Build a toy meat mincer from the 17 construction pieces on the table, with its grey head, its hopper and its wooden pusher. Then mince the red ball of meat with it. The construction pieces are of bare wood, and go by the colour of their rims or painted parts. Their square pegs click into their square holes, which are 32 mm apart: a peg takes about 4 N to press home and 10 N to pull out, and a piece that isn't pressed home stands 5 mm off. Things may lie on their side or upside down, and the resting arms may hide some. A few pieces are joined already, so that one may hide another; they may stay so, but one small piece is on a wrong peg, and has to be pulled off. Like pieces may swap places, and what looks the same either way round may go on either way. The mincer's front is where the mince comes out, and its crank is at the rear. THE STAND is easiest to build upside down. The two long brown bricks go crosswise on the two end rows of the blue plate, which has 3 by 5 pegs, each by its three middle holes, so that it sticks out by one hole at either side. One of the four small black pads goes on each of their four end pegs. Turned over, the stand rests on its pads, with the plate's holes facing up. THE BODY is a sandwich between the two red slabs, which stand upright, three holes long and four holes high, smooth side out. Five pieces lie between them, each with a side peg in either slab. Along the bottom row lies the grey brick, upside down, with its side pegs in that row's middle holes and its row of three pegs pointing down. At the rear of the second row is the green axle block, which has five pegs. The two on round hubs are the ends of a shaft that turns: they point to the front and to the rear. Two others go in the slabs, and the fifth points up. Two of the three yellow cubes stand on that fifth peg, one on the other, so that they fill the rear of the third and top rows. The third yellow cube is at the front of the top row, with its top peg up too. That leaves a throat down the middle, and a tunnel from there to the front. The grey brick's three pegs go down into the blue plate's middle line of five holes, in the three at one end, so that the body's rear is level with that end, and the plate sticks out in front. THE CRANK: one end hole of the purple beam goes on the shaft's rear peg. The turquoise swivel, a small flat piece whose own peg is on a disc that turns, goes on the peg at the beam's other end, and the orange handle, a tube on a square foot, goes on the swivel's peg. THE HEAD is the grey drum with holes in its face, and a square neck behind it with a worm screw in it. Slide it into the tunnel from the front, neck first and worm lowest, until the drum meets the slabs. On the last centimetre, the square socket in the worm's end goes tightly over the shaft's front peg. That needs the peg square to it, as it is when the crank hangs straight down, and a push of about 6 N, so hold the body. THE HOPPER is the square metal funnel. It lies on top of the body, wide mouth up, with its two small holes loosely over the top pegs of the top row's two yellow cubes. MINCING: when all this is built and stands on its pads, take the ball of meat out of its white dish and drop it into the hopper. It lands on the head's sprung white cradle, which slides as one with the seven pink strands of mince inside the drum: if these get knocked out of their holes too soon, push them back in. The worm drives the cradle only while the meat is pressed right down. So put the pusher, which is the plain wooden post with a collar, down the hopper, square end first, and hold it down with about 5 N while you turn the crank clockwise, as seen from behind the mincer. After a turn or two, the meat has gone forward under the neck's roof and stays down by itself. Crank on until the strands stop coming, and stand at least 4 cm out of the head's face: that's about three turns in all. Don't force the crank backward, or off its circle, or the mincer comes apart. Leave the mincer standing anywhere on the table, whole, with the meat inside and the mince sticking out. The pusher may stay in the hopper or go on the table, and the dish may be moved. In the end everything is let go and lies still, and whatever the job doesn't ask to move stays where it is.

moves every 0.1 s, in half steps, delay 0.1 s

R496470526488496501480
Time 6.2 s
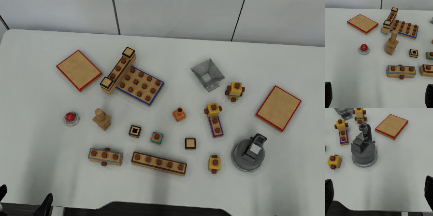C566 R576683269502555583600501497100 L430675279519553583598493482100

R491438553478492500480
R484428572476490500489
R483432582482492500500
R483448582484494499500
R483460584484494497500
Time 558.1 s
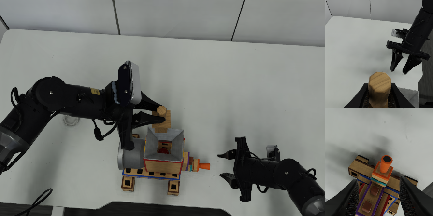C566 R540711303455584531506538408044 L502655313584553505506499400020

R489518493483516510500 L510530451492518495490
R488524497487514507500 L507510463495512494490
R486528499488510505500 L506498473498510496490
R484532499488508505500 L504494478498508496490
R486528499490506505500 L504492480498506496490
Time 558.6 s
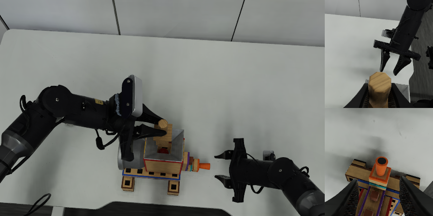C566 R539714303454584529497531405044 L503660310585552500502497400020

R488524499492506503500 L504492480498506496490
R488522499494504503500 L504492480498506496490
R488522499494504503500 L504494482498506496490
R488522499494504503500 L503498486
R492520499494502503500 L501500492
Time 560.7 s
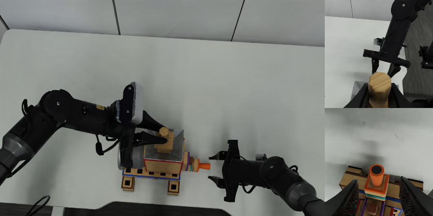C566 R536720303453584527492526404044 L503661306586551495497496400020

L503546508
L501546508
L503532506
L503526506
L501526506
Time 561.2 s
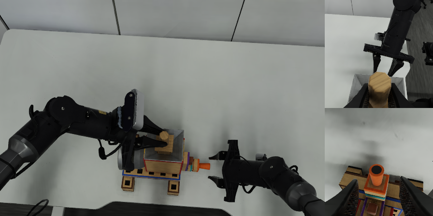C566 R536720303453584527492526404044 L503668306586551496497497400020

L501528506
L501530506
L501530506
L501526506
L501520506
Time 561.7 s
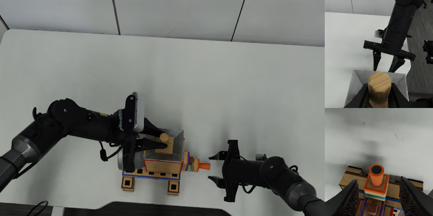C566 R536720303453584527492526404044 L503671306586551496498497400020

L501514506
L500512504
L501512506
L500510504
L500506504
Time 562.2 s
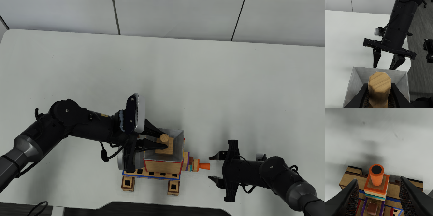C566 R536720303453584527492526404044 L503673306586551496498496400020

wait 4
L498510500498500504490
L496518500
L496522498499500506490
L494526499499502506490
L494526499499502506490
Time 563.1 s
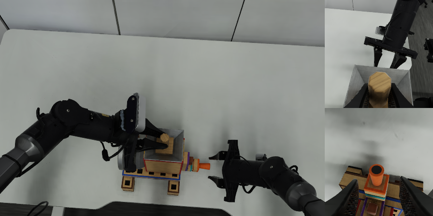C566 R536720303453584527492526404044 L504674307586551496498495400020

L494530497499502508490
L492532497499502508490
L492534497499502510490
L492532497499502508490
L492530497499500508490
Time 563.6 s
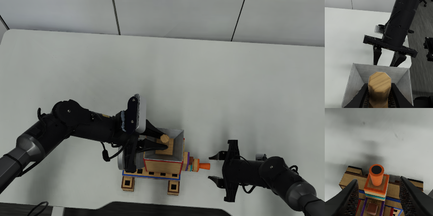C566 R536720303453584527492526404044 L504675307585552496498495400020

L492530497499502508490
L492530497499502508490
L492530495497502508490
L492530497497502508490
L492530497497500508490
L492530497499500508490
R494508505 L492530497499500508490
R487518507 L492530497497502508490
R489516507 L492530497497502508490
R489516507 L492530495497502508490
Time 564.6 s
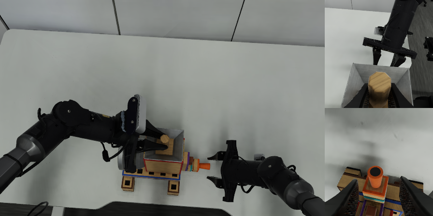C566 R535722303453585526492525404044 L504675306585552496497496400020

R489514507 L492530497497500508490
R489516507 L492530497497500508490
R490510505 L492530497497500508490
R490510505 L492530497497502508490
R490510505 L492530497497502508490
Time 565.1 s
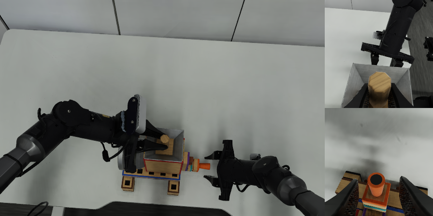C566 R533725305454585527492526404044 L504675306585552496497496400020

R489512507 L492530495497502508490
R489512507 L492530497497500508490
R493508507 L492530499499500508490
R495502507 L492530497499500508490
R496498504 L492530497497502508490
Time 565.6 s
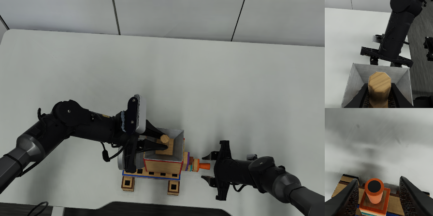C566 R532728305454585526492525404044 L504675306585552496497496400020

R496498504 L492530497497502508490
R496498504502502502460 L492530495497500508490
R496498504502502502460 L492530497497500508490
R498498502500500500471 L492530497497500508490
R498500500500500500484 L492530497497502508490
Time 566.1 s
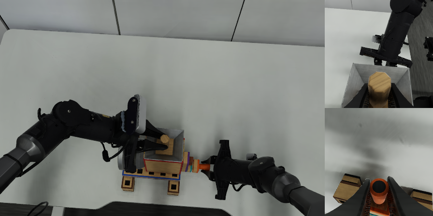C566 R532727306454584527491527404017 L504675306585552496497496400020

R498498500500500500484 L492530497497502508490
R498498500500500500484 L492530495497502508490
L492530497497500508490
L492530497497500508490
L492530497497500508490
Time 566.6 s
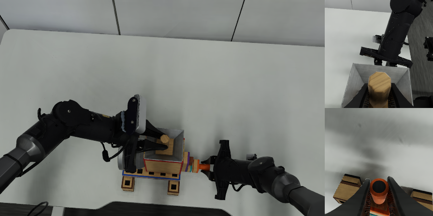C566 R531728305454585527491526404017 L504675306585552496497496400020

L492530497497502508490
L492530497497502508490
L492530497497502508490
L492530497499500508490
L492530497499500508490
R499498488 L492530497497500508490
R500498474 L492530497497500508490
R498492450 L492530497497500508490
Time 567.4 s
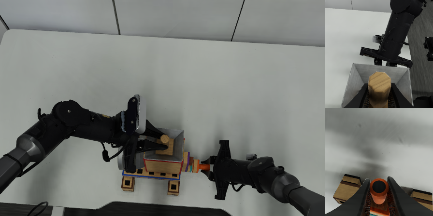C566 R532727305455585527491526404017 L504675306586552496497496400020

R496484430 L492530495497502508490
R496468428 L492530495497502508490
R496454432 L492530495497502508490
R497440446 L492530497497500508490
R498430458 L492530497497500508490
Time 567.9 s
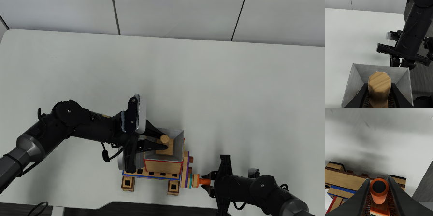C566 R531721293454584528492527404017 L504675306586552496497496400020

R500424476 L492530497497500508490
R501420490 L492530495497502508490
R503420508 L492530497497502508490
R504420524 L492530497497502508490
R506428540 L492530497497500508490
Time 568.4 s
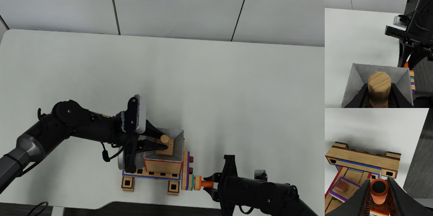C566 R530707291454585527492526404017 L504675306586552496497496400020

R507434554 L492530497497500508490
R506450564 L492530497497500508490
R506464570 L492530497497502508490
R507484578 L492530497497502508490
R507496582 L492530497497500508490
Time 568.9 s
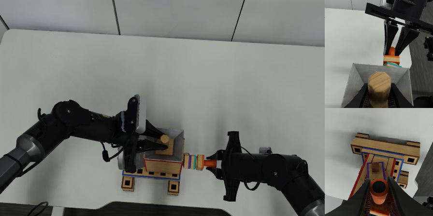C566 R531696302454585527492526404017 L504675306586552496497496400020

R507516580 L492530497497500508490
R507532576 L492530497497500508490
R506548566 L492530495497502508490
R505560558 L492530495497502508490
R504570542 L492530497497502508490
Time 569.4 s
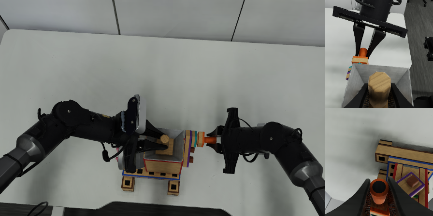C566 R533701317454585526492526404017 L504675306586552496497496400020

R503578530 L492530497497500508490
R503582510 L492530497497500508490
R502586496 L492530497497500508490
R500582476 L492530497497502508490
R497578464 L492530495497502508490
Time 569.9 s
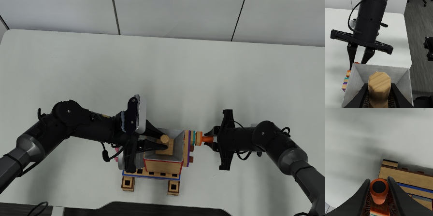C566 R533716321454585527492526404017 L504675306586552496497496400020

R495566448 L492530497497500508490
R495556438 L492530497497500508490
R496540428 L492530497497500508490
R495526422 L492530497497502508490
R495506422 L492530495497502508490
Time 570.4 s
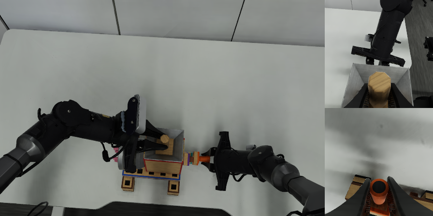C566 R532727310454585526492526404017 L504675306586552496497496400020

R495494418 L492530495497502508490
R495476420 L492530497497500508490
R495462424 L492530497497500508490
R496446436 L492530497497500508490
R497436448 L492528497497500508490
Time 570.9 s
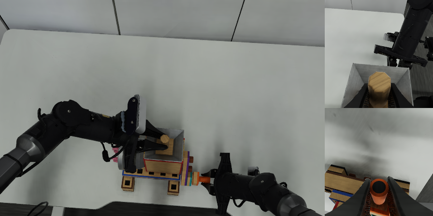C566 R531723295455584528492528404017 L504675306586552496497496400020

R499428464 L492530495497502508490
R500422478 L492530495497502508490
R502418498 L492530495497502508490
R503418512 L492530497497500508490
R505424530 L492530497497500508490
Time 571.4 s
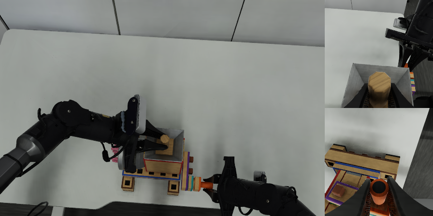C566 R530709290454585528492527404017 L504675306586552496497496400020

R504428544 L492530497497500508490
R504446548 L492530495497500508490
R504466544 L492530495497500508490
R503482536 L492530495497502508490
R503486530 L492530495497502508490
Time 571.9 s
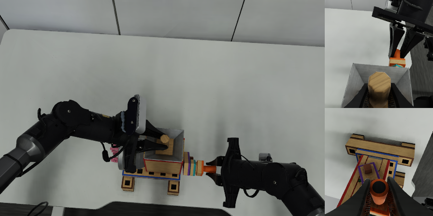C566 R531698298454585527492526404017 L504675306586552496497496400020

R502488528 L492530495497500508490
R502492524 L492530497497500508490
R502496522 L492530497497500508490
R502498522 L492530495497500508490
R502498522 L492530495497502508490
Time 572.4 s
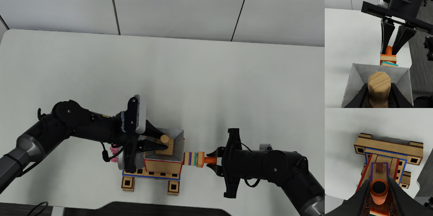C566 R531696303454585527492526404017 L504675306586552496497497400020

R502500518 L492530497497500508490
R501502512 L492528495497500508490
R501502506 L492530497497500508490
L492530495497500508490
L492530495497500508490
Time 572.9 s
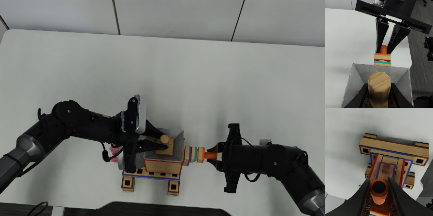C566 R532696305454585527492527404017 L504675306586552496497497400020

L492530495497500508490
L492530497497500508490
L492530497497500508490
L492528495497502508490
L492528495497500508490
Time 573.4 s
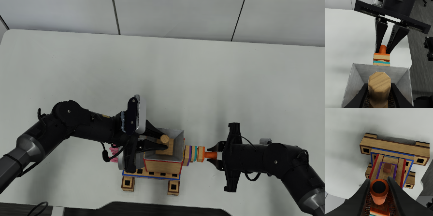C566 R532696305454584527492526404017 L504675306586552496497497400020

L492530497497500508490
R501502512 L492530497497500508490
R502502526 L492530495497500508490
R504510548 L492528495497500508490
R503518562 L492528495497502508490
R504534564 L492530497497500508490
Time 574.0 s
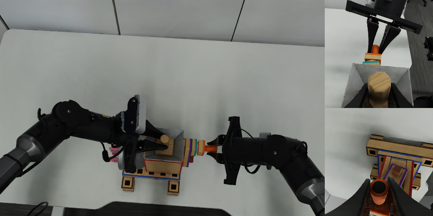C566 R532697311454584527491526404017 L504675306586552496497497400020

R503548560 L492530495497500508490
R504560548 L492530497497500508490
R503570538 L492530497497500508490
R502574518 L492530495497500508490
R500578504 L492530495497500508490
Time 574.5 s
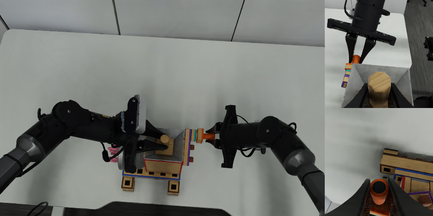C566 R533708321453585525492525403017 L504675306586552496497497400020

R499578486 L492530497497500508490
R498576474 L492530497497500508490
R496566458 L492530497497500508490
R495558446 L492528495497500508490
R494544434 L492530495497500508490
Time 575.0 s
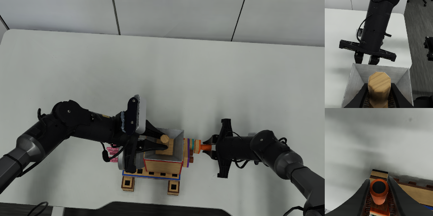C566 R532723317453584526491525403017 L504675306586552496497497400020

R493534426 L492530497497500508490
R493516420 L492530495497502508490
R495502418 L492528497497500508490
R497484416 L492530495497500508490
R495470418 L492530497497500508490
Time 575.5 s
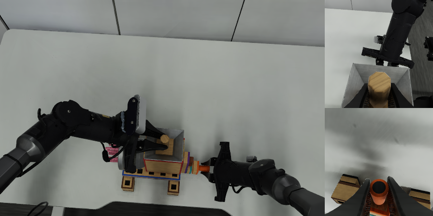C566 R531727301454584527490526404017 L504675306586552496497497400020

R496454428 L492530497497500508490
R497442438 L492530497497500508490
R498430454 L492530497497500508490
R499422466 L492530495497500508490
R501416486 L492528497497500508490
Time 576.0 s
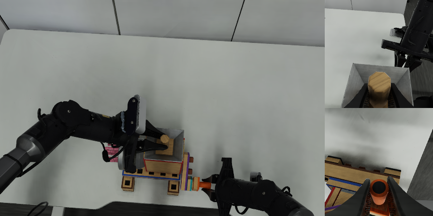C566 R530718291454584528491526404017 L504675306586552496497497400020

R502414500 L492530497497500508490
R504418520 L492530495497500508490
R505418534 L492530497497500508490
R505428552 L492530497497500508490
R506434564 L492528497497500508490
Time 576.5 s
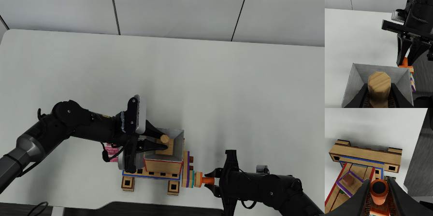C566 R531701294454585525492524403017 L504675306586552496497497400020

R507454574 L492530497497500508490
R505470580 L492530495497500508490
R505490582 L492530497497500508490
R505506580 L492528497497500508490
R505526574 L492528497497500508490
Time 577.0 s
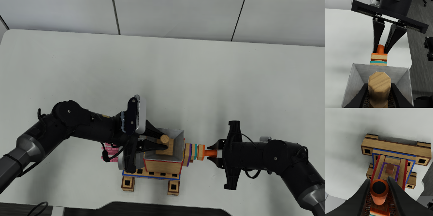C566 R532696308454585526492526404017 L504675306586552496497497400020

R504540566 L492530497497500508490
R503554556 L492530497495500508490
R504564546 L492528495497500508490
R503572530 L492528497497500508490
R501576516 L492530497497500508490
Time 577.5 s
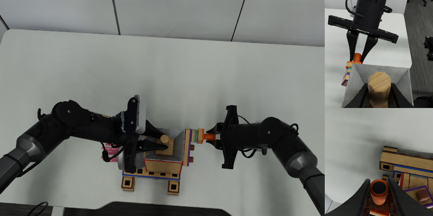C566 R533706321454585526492525403017 L504675306586552496497497400020

R500578498 L492530497495500508490
R499578484 L492528495497500508490
R497570466 L492530497497500508490
R496560458 L492530497495500508490
R497540466 L492528497497500508490
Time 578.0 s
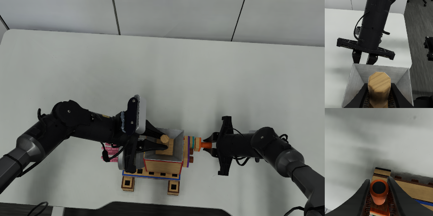C566 R533723317453584526492525403017 L504675306586552496497497400020

R497526466 L492530497497500508490
R497518466 L492530497495500508490
R497516464 L492528497497500508490
R497510470 L492528495497500508490
R498506474 L492530497495500508490
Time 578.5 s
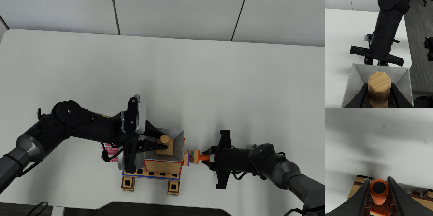C566 R532727311453584526491525404017 L504675306586552496497497400020

R500504476 L492530497495500508490
R500504476 L492530497497500508490
R500502474 L492528497497500508490
R500502474 L492528495497500508490
R500500476 L492530497497500508490
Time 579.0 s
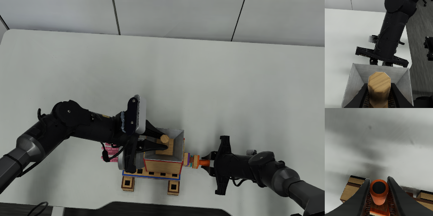C566 R532728308453584527490525404017 L504675306586552496497497400020

R500500482 L492530497495500508490
R501500488 L492530497497500510490
R501498490 L492528497497500508490
R501498492 L492528497495500508490
R501498492 L492530497495500508490
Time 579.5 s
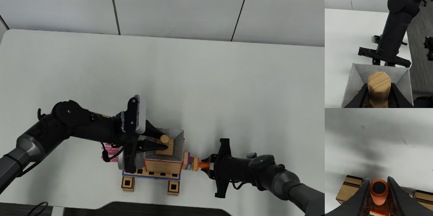C566 R532728307454584527490525404017 L504675306586552496497497400020

R501500494 L492528497497500508490
R500500496 L492530497497500508490
R500498498 L492530497495500508490
L492530497495500508490
L492528497497500508490
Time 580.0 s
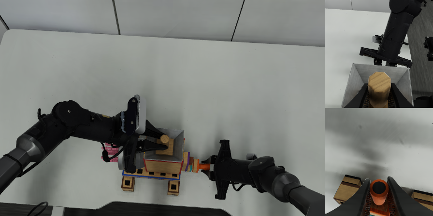C566 R532728306454585527491526404017 L504675306586552496497497400020

L492528497497500508490
R500500500 L496512498498500504490
R500502500 L500494500500500498490
R500502502500502502521 L500496500500500498521
R500502502500502502521 L500498502500500500521
R500502500498500500517 L500500504500498500517
hold
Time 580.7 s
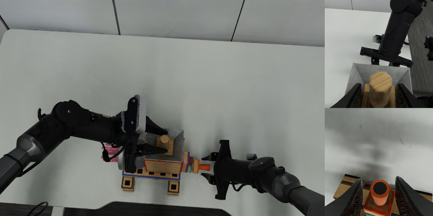C566 R532728306454584527491526404036 L504675307586552496497497400038

hold
hold
hold
R500478496 L484490499
R501456490 L468482501
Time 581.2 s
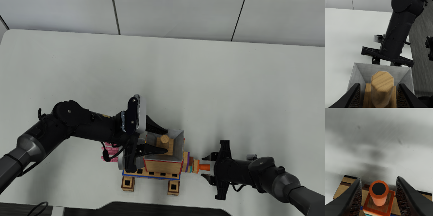C566 R532728305454585527491525404037 L504675307585552497498497400040

R508432497510496501500 L444476503502494504500
R514418505520490500500 L424474505503488508500
R515426511522488498500 L426478503503488510500
R522428516528486496500 L422486505503482512500
R526428520532484493500 L416492507505474516500
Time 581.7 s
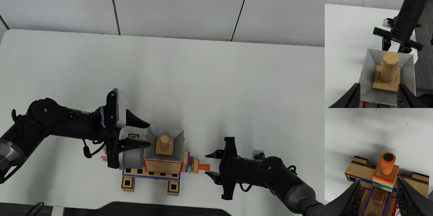C566 R533715305453582531496534406037 L492671310584554504506499400040

R524442516528486494500 L432496506505478514500
R527438516529484491500 L428498506505474516500
R531432515533482489500 L421500511508468517500
R525444512529486489500 L436500508505472514500
R529442509531484487500 L432500508507470513500
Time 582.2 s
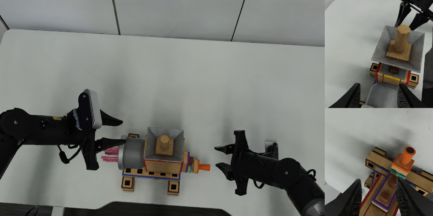C566 R538703308453577542507551414037 L478670311577561520523503403040

R535434507535484483500 L422500509507466515500
R529448507527488486500 L438500507507472511500
R532444503529488483500 L434500504507470513500
R538440501532486479500 L424500503509464513500
R546428496538484475500 L410498502511458515500
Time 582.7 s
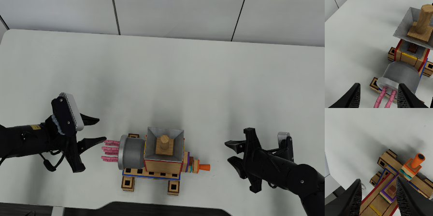C566 R544693309455573551519564426037 L466669312566565537541510409040

R548424494540484470500 L406498500511456515500
R549426490539486468500 L407498496511454515500
R551430485537488467500 L409496494511454515500
R535450491526492476500 L435498496509468511500
R531456489524494476500 L441496495509472509500
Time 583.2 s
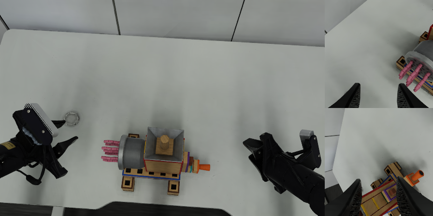C566 R554679306463567565541574447037 L448669311544567559565521427040

R531458487522496476500 L445498493509474509500
R533458487522496476500 L445496493511472509500
R525466492517496482500 L459496496509478507500
R521472492515498485500 L476496498505486506500
R517472492515498485500 L486496501502494504500
